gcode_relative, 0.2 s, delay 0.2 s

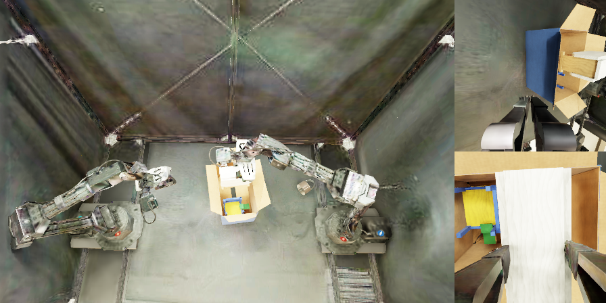R 161 -20 275, -4 31 -95, 99 14 0, 41. L 112 213 272, 9 -56 -82, 13 -81 57, 0. Camera -234 23 1239, 44 -1 -90, 2 -100 1

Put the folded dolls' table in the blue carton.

T1 G91 G1 X0.0 Y-0.7 Z-29.3 A-0.1 B0.0 C0.1 S0.0
